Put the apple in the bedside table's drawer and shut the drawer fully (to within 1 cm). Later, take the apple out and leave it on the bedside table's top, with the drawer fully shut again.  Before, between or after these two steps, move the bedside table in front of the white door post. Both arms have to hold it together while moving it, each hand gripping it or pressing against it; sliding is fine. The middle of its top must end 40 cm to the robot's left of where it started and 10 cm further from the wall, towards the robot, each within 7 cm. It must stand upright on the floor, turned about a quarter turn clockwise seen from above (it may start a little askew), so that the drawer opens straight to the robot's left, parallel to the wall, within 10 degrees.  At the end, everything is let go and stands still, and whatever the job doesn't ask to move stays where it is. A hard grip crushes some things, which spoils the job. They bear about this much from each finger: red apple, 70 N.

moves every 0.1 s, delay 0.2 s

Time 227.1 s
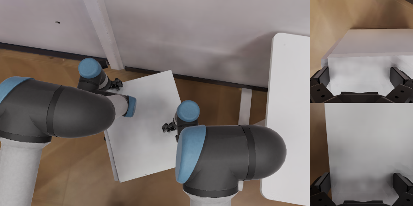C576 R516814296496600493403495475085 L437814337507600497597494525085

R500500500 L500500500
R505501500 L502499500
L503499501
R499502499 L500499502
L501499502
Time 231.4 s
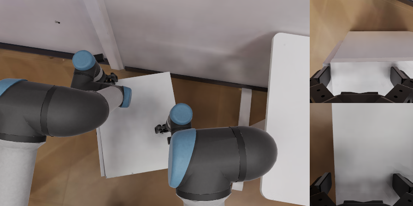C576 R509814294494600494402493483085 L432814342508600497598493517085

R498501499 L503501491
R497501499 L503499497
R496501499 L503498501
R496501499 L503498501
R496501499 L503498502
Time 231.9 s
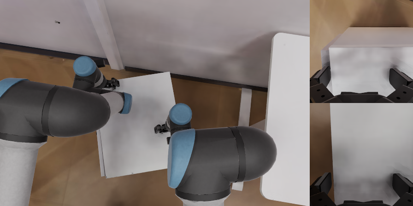C576 R508814294494600494402493483085 L433815338508600497598493517085

R497501498 L503498502
R496501499500501501500 L503498503
R495501498 L502498503500501500500
R493500498 L502497504
R492500498 L501497505
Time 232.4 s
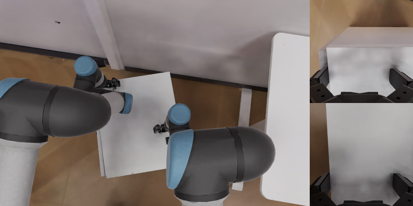C576 R507814294494600494402493484085 L434815339508600496598493517085

R490500498500501501500 L500498506501502500500
R489500498 L500498508
R487499498500502501500 L499498508501503500500
R486499498 L499498508
R485499499500502501500 L498499508501503500500
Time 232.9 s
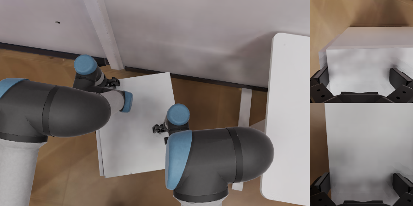C576 R506814293494600494401494486085 L433815340508600496599493514085

R500500500500500500500 L500500500500500500500
R500500500 L500500500
R506499501 L502500499
R502498501 L503500500
R499497500 L500499501
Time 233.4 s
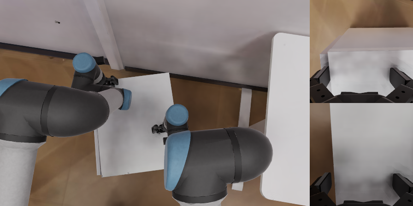C576 R506814293495600494401494486085 L432815341507600496599493513085

R499498501 L500499501
R499498501 L501499501
L501500501
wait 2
R497501500500500501500 L499499500
R495503499 L497499500
R495503499 L499499500
R497502499 L500500501
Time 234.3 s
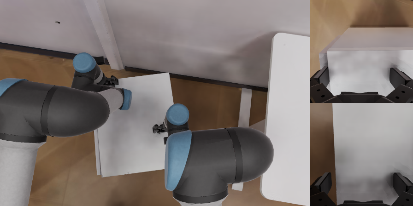C576 R505814293494600494401493486085 L432814341508600496599493513085

R497502499 L501500501
R497502499 L501499501
R497502499 L502500501
R497502499 L502500501
R495501499 L502499501
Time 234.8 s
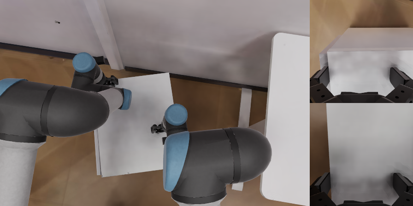C576 R504814293494600494401493486085 L432814341508600496599493513085

R494501498 L502499502
R492501498500501501500 L502499503
R490500499 L502499504501501500500
R489500499 L501499505501502500500
R488500499500500502500 L501499506
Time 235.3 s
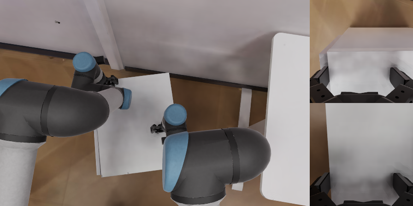C576 R504814293494600494401494488085 L432814341507600496599493513085

R487500499500501502500 L500499507500503500500
R500500500500500500500 L500500500500500500500
R500500500500500500500 L500500500
R502501500
R503501499 L501500502
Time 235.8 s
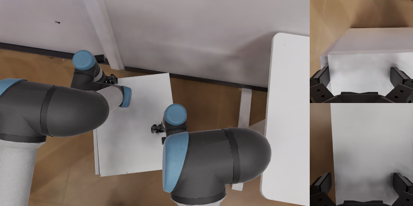C576 R504814293495600493401495488085 L432814342507600495599494511085

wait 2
R499503499500499501500 L499500500
R498505499500499502500 L497500500
R498504499 L497501500
R500503499 L498502500
R500502499 L500502500
